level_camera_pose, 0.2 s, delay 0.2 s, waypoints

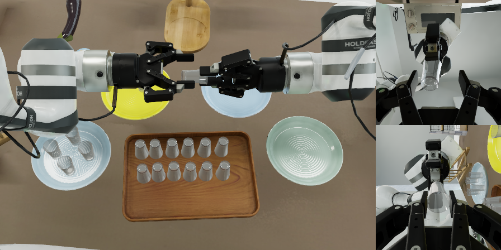R 51 657 483, -100 1 -4, 2 100 -2, 33. L 23 651 493, 100 -1 2, -2 -2 100, 68. Camera 850, 2 87 49, 100 -2 0
R513664371400501496502600498033 L506663373600499502498498600068

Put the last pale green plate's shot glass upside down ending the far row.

R513664372400501498501600500000 L505664372600501502498500600068
